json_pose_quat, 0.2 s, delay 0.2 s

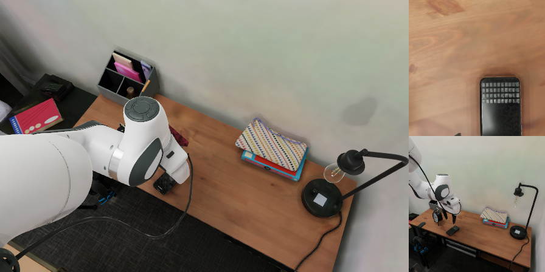R 482 25 117, -1 0 -100, -29 -96 0, 78. Camera 267 -212 929, 41 19 -89, 43 -90 0
{"arm": {"position": [0.482, 0.025, 0.117], "rotation": [0.002, 0.989, -0.145, -0.002], "gripper": 0.078}}

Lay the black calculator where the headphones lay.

{"done": true}
